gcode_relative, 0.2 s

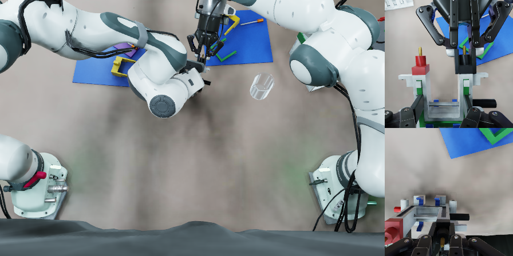R 394 -35 109, -73 17 -66, -24 -97 1, 21. L 348 14 96, 63 -18 -76, -29 -96 -1, 62. Camera -172 1 1146, 29 0 -96, 1 -100 1

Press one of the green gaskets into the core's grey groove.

T1 G91 G1 X0.1 Y-0.9 Z-0.4 A-0.2 B-0.1 C0.1 S0.0
T2 G91 G1 X-0.5 Y-0.9 Z2.5 A0.5 B0.5 C-1.4 S61.9
